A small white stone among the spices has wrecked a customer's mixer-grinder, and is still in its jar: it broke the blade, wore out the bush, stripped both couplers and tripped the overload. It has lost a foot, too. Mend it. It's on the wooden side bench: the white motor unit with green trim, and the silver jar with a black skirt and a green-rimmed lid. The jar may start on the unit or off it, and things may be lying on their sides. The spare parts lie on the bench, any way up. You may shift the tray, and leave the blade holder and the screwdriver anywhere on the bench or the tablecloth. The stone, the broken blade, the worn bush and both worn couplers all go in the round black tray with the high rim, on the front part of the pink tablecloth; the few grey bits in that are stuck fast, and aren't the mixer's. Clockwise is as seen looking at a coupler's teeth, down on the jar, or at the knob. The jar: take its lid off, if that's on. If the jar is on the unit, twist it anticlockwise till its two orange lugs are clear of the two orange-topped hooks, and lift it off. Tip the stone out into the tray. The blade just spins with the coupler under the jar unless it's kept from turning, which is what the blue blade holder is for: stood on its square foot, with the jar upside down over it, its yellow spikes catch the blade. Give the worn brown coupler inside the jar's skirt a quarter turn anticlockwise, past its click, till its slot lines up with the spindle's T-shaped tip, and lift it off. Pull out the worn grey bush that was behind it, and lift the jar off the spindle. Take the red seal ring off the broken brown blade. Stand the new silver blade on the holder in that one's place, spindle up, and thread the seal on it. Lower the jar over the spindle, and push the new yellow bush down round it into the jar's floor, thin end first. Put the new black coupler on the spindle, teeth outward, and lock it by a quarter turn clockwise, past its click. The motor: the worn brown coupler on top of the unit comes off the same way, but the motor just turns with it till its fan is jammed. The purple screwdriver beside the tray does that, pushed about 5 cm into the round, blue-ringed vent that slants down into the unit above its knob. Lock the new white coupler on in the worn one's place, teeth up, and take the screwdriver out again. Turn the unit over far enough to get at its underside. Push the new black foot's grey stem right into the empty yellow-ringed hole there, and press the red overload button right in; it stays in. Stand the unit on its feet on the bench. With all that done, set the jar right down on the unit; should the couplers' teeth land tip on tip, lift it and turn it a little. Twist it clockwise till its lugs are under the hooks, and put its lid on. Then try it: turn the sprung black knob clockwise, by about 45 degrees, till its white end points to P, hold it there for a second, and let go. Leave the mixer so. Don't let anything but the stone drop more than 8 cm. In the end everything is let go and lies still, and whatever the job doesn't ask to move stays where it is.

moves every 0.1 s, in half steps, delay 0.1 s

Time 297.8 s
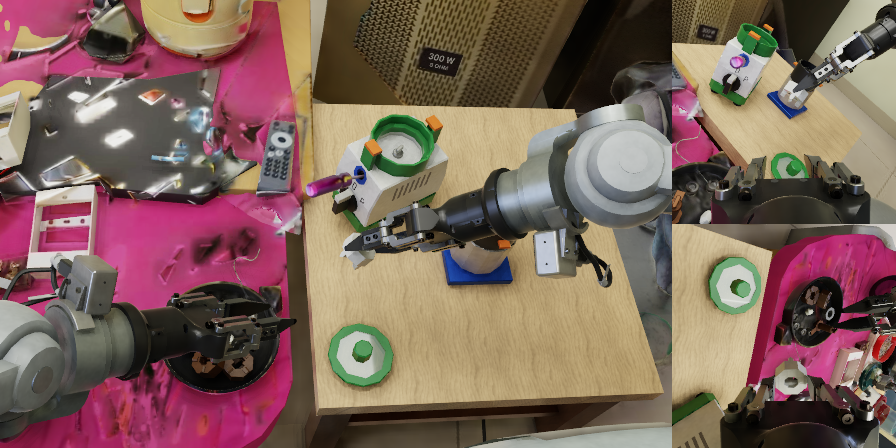C558 R531682351431572510428435474035e667605317 L512688334580544540560445441043e410599246

R511472494483512532490 L530472525495492463500
R514474493483512532490 L529472529495494463500
R511476494483512532490 L529470529497494463500
R511478496481514531490 L529474529495494463500
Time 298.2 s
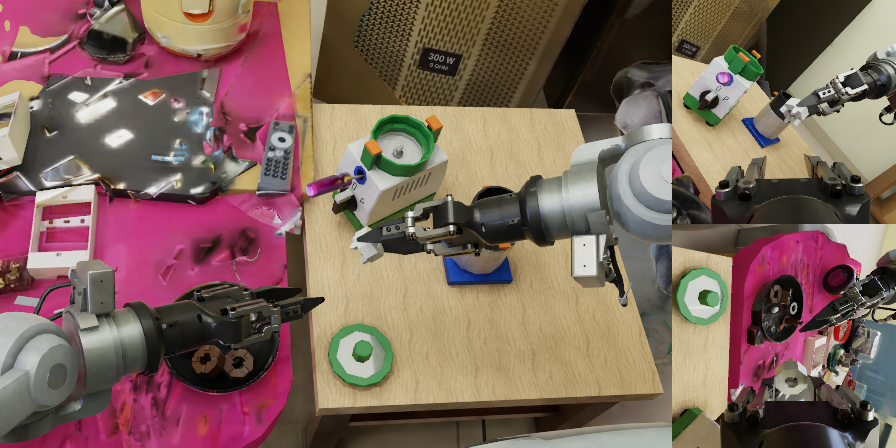C558 R532676350417555508444418488035e675608307 L520682338588522542544429445043e413623237

R512482497481514531490e521498470 L530478521492498461500
R513486500484512530490e515492478 L528480522493500464500
R512502499489508515490 L515490516497498479500
R509504500490508513490 L514492513495498482500
